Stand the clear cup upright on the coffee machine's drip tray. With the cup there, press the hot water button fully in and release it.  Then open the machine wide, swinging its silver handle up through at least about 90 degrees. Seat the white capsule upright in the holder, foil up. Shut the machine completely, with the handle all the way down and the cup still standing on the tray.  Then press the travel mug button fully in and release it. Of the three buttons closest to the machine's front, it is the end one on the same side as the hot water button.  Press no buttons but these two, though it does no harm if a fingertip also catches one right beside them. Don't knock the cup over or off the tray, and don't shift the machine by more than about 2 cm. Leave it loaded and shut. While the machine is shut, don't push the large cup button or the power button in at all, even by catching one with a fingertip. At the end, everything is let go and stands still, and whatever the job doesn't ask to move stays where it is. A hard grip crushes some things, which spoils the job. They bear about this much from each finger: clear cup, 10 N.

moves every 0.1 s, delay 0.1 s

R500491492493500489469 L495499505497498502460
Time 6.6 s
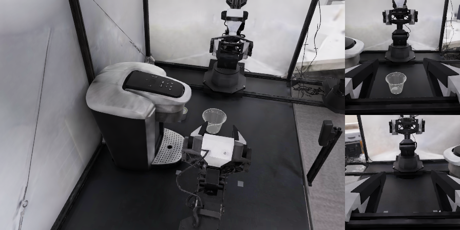C542 R549619450478492403403504522060 L534618369522495597598501478061

R501481484486500478469 L490498510494495504460
R497477479483503471481 L483492517492492507460
R492476478482506469500 L478488521491490508471
R485486480485512468500 L474486524488491508485
R481496482488516468500 L472486527486491508500
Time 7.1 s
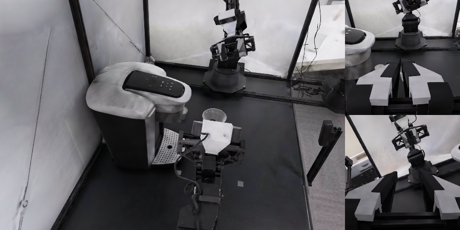C542 R547614442465485407415548524029 L528619376513512598599508486000

R481511486493520470500 L473485526486493507500
R480521490497522471500 L474485524487495506500
R485532497502525474500 L475484523488497504500
R489541502506526476500 L474484524488498503500
R499547510512526479500 L474483525488500503500
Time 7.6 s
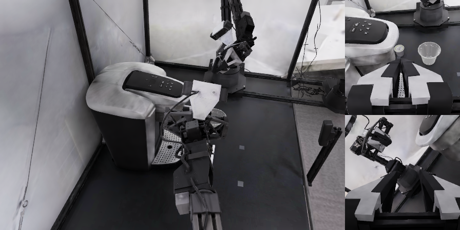C542 R539624438435503424452577543029 L518618387504535594598516490000

R504551517516527481500 L474483524489502503500
R513550526519525484500 L475482524490504501500
R518548532521524487500 L474482524491505501500
R522545536522522490500 L475482524492508500500
R524543536522520491500 L475480524493509500500
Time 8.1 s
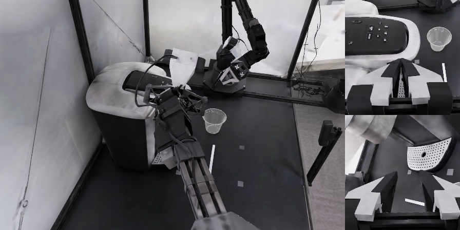C542 R543651450416541465500565576029 L506616399509556583596517478000

R524543534520517493500 L476480523496511499500
R523544531519514494500 L477480522498512499500
R517541522513509496500 L481481518500511499500
R511539513508506498500 L485481514501509500500
R505524506503502499500 L492482507502505500500
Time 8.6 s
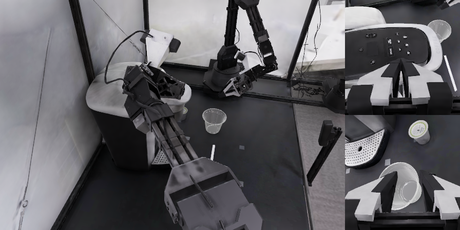C542 R551671463416553496522543588029 L496614408523563575591513461000

R502510503 L497483502503502500500
L499483499504501501500
L500484498504500501500
L499484498504500501500
L499484498505500501500
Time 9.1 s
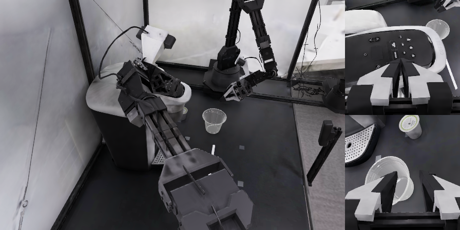C542 R551674463416554497523542588029 L496614408525563573590512459000

L500484498504500501500
L499485498504499501500
L499485498504500501500
L498484498504499501500
L499485498504499501500
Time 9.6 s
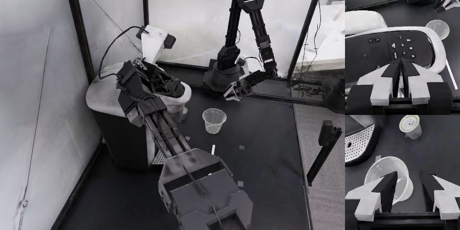C542 R551674463416554496522542588029 L496614408525563574590512459000

L498485498504499501500
L499485497504500501500
L500485497504500501500
L499485498504500501500
L499485497504499501500
L499485497504499501500
L499485497504500501500
L499486497503500501500
L499485497503500501500
L500485498504499501500
L499485498504499501500
L499485498504499501500
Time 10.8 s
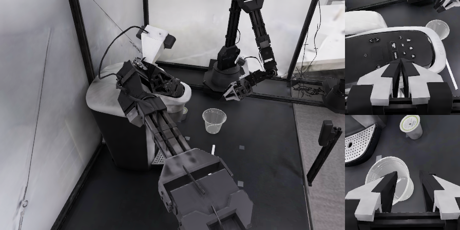C542 R551674463416554496522542588029 L496614409525563574590512459000

L500486498504500501500
L499486497504500501500
R493508497 L500486498503500501500
R487515493 L500486497503499501500
R488514494 L499485497504499501500
R487514496 L500485498504500501500
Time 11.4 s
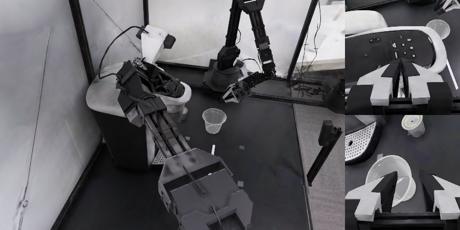C542 R549677462416554495522543588029 L495614409525563574590512459000

R488515495 L501485497504500501500
R487515496 L501485497504500501500
R491511498 L500485498504500500500
R493511500 L501485498504500500500
R494510500 L500485497504500501500
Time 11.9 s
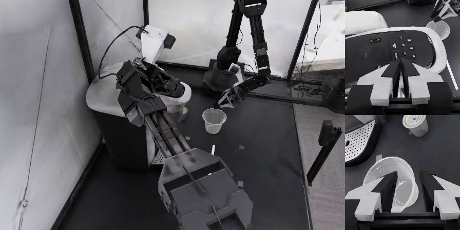C542 R546681460416554494522543588029 L496614409525562574590512459000

R493511501 L500485497504500501500
R494508502 L499485497504499501500
R495508502 L500487497503500501500
R494509502 L499485497504499501500
R494511501 L500486497504500501500
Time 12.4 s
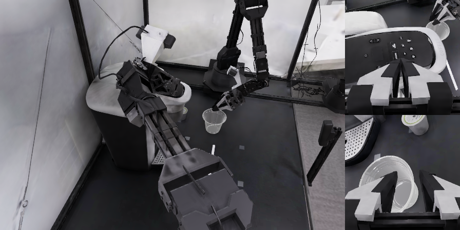C542 R545683459416554494521543588029 L496614409525562574590512459000

R495509502 L500486497503500501500
R496505503 L500485497503499501500
R497503503 L500486498503499501500
R497503502 L499485498504500501500
R497503502 L500484498504500501500
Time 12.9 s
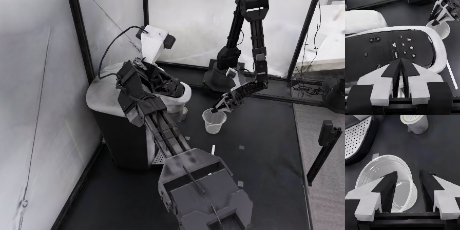C542 R544685459416554494521543588029 L496614408525563574590512459000

R497503502 L500484498504500501500
R497503502 L500484498504500501500
R497503502 L500484498504500501500
R497503502 L500485498504500501500
R497503502 L500484498504500501500
R497503502 L500485498504500501500
R498502502 L500485498504500501500
L500485498504500501500
L500484498504500501500
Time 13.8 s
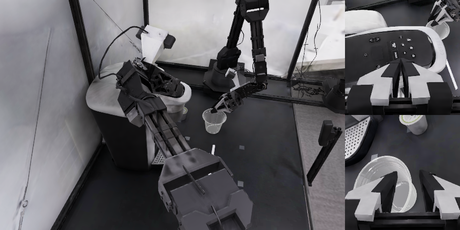C542 R543686460416554495522542588029 L496614408525563573590512459000

L499484498504499501500
L500484498504500501500
L499484498504500501500
L499485498504500501500
L500485498504500501500
L500485498504499501500
L500484498504499501500
L499484498504499501500
L500485498504500501500
L500485498504500501500
L501484498504500501500
L500485498504500501500
R500500500501500500478 L500485498504500501500
R500500499500500500478 L501485498504500501500
R500500499500500500488 L500485498504500501500
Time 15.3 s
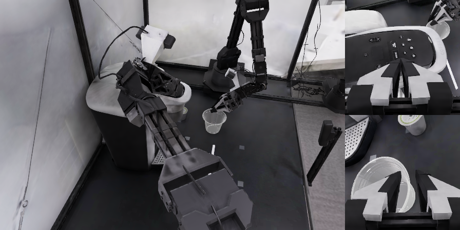C542 R543686460416554496522542588014 L496614408525563574590512459000

L500485497504500500500
L500484497504499501500
L500485498504500501500
L499485498504500501500
L500485498504499501500
L500485498504499501500
L500485497504500501500
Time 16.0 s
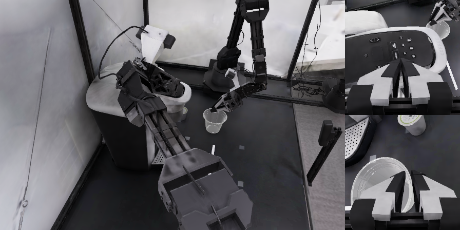C542 R543686460416554496522542588008 L496614409525563574590512459000

L500485497504500501500
L501486497503500501500
L500485497504500501500
L500486497504500501500
L500485497504500501500
L500485497504500501500
L500485497504500501500
L500485497504499501500
L500485497504500501500
L500485497504500501500
L500485497504499501500
L500485497503500501500
L500485497503500500500
L500486497504499501500
L500485497504499501500
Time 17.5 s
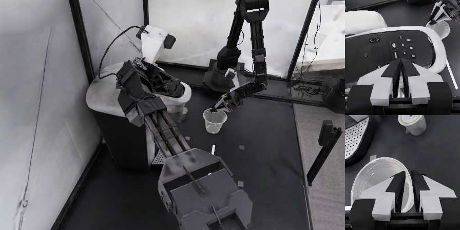C542 R543686460416554496522542588008 L496614409525563574590512458000

L499485498504499501500
L500486497504500501500
L500486497504500501500
L501486497503500500500
L501485497503500500500
L500486497504499501500
L500485498504499501500
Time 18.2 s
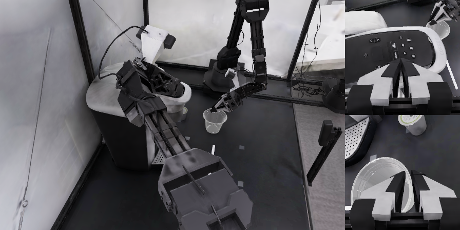C542 R543686460416554496522542588008 L496614409525563574590512459000

L499486497504499501500
L500486497503500500500
L501485497503500501500
R500486500 L501486497503500501500
R500472501 L500485498504500501500
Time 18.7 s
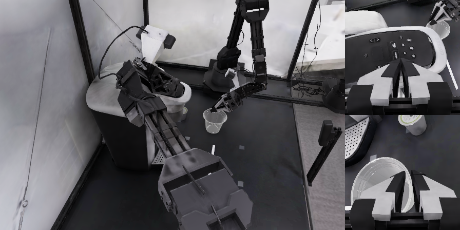C542 R543686460416554496522541588008 L496614409525563574590512459000

R495460495 L500485498504499500500
R491457489 L500484497504499501500
R482470480 L500485498504500501500
R476484473 L501485497504500501500
R472492469 L501485497504500500500
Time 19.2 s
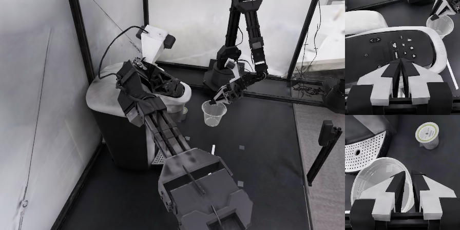C542 R538672454416554496522541588008 L496614409525563574590512459000

R481496478 L500485497504499500500
R481499477 L499485497504499501500
R479500472 L500486497504499501500
R473500467 L500486497504500501500
R480500476 L501486497503500501500
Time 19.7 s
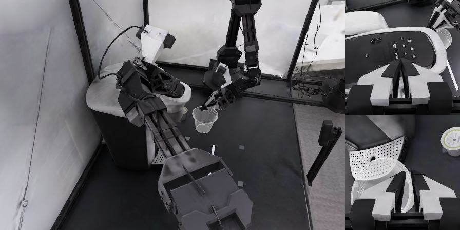C542 R529671444416554497523541588008 L495614409525562574590512459000

R480499476 L501486497503500501500
R479499471499500501500 L500485497504500501500
R473499467 L501486497504500501500
R480499476 L500486497503500501500
R479499480 L500485497504499501500
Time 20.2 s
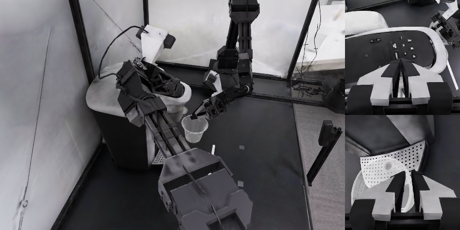C542 R518672433416554498524541588008 L496614409525563574590512459000

R478499482 L500486497504500501500
R476500483 L500486497504500501500
R477499486 L500486497503500500500
R481498489 L501486497503500501500
R485498492 L500486497503499501500
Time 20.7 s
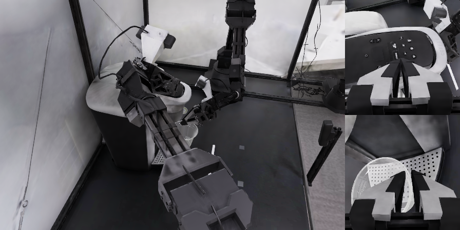C542 R511674428416554498524540588008 L496614409525563574590512459000

R487498495 L500486497504500501500
R489498496 L500485497504500501500
R490497495 L500485497504500501500
R490497495 L500485497504499500500
R491497495 L500485498504499500500
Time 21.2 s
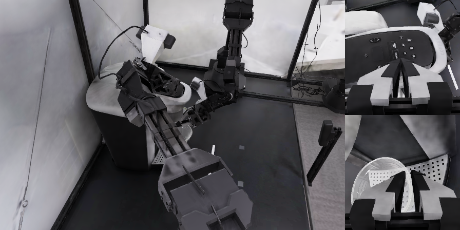C542 R506675427416554498524540588008 L496614409525563574590512459000

R491497497 L499486497504499501500
R494496496 L500485497504500501500
R497496496 L500485497504499501500
R499496496 L500486497503499501500
R499495496 L501486497503500501500
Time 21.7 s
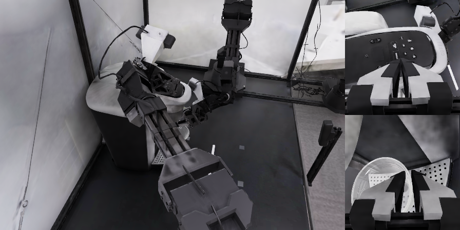C542 R504675427416554498524540588008 L495614409525563574590512459000

R499495496 L501485497504500501500
R499495496 L501485497504500501500
R499495496 L501485497504500500500
R499495496 L501485497504500500500
R499496497 L501486497504500501500
R500496498 L500486497503500501500
R500498499 L500485497504500501500
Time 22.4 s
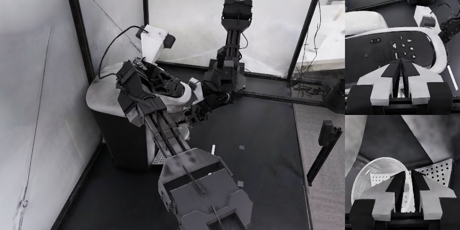C542 R503674426416554497523541588008 L496614409525563574590512459000

R500497499 L499486497504499501500
R500498500 L500486497504499501500
L500486497503500501500
L500486496503500501500
R500498500 L500485497504500501500
L500485497504499501500
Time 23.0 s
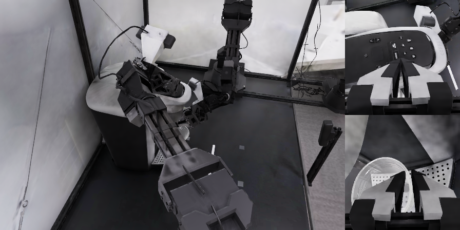C542 R503674426416554497523541588008 L496614409525563574590512459000

L500486497504499501500
L500486497504500501500
L501486497503500501500
L501486497503500501500
L501486497503500501500
L500486497504500501500
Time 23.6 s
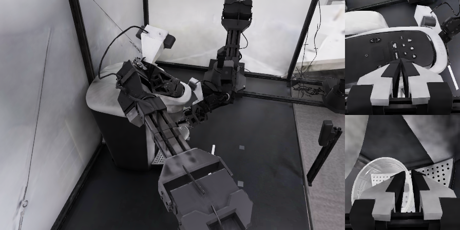C542 R503674426416554497523541588008 L495614409525563574590512459000

L500486497504500501500
L500485497504499500500
R497501500 L500486497503500501500
R494504500 L500486497503499501500
R492505501 L499486497504499501500
R493507502 L501485497504500501500
R495511502 L501485497504500501500
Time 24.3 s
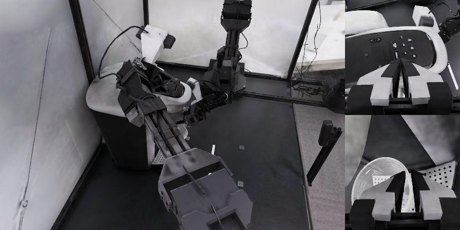C542 R502674426415553496523542588008 L495614409525563574590512459000

R497513502 L500485497504500500500
R499515502 L501485497504500500500
R500513502 L500486497504500501500
R500511503 L500486497503500501500
R500510503 L500486497503499501500
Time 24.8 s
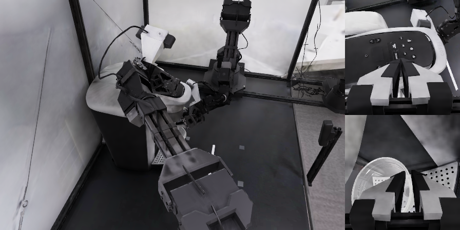C542 R501675425415553496523543587008 L496614409525562574590512459000

R500510503 L500486497503499501500
R500510504 L500485497504500501500
R500509503 L500485498504500501500
R500509503 L500485498504500501500
R500509504503500499500 L500485498504500501500
R500509503 L500485498504500501500
R500509504 L500485498504500501500
R500509504 L500485497504500501500
R500509504 L500485497504500501500
R500509504503501499500 L500485498504499501500
R500509504 L500485497504499501500
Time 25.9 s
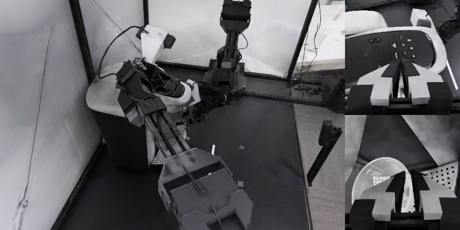C542 R501676425415553495522543587008 L496614409525563574590512459000

R500507503 L501486497504500501500
R499506503 L501485497504500501500
R500506503 L501486497503500500500
R500505502 L500486497503500501500
R500506503 L500486497504500501500
R500506503 L500485497504500501500
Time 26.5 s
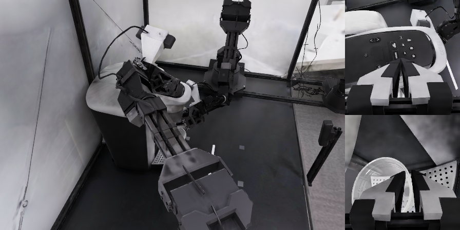C542 R501676426416554496523543587008 L496614409525563574590512459000

R500505502 L500485497504499501500
R500505503 L500485497504499501500
R500505502 L499486497504499501500
R500505502 L500486497504500501500
R500505502 L500486497503500501500
R500505502502500500540 L501486497503500501500
R500506503502500500540 L500486497504500501500
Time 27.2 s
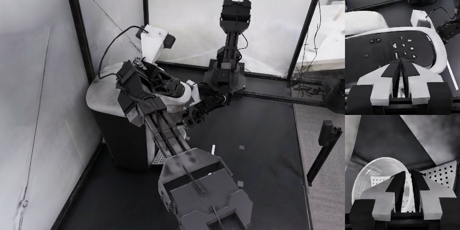C542 R501677426416554496523543588020 L495614409525563574590512459000

R500504502501500500539 L500485497504500501500
R500504502501500500520 L500485497504499500500
R500504502501500500508 L500486497504499501500
R500504502 L500486497504500501500
R500504502 L501486497503500501500
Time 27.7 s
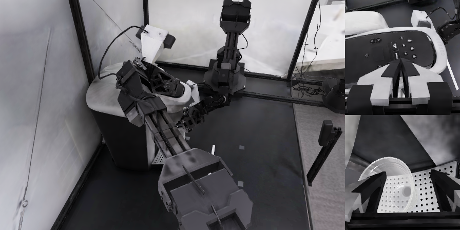C542 R501677426415553496523542588060 L495614409525562574590512459000

R500504502 L500486497503500501500
R500505502 L501486497503500501500
R500504502 L501486497504500500500
R501503502 L500485497504500501500
R509494504 L500486497504499501500
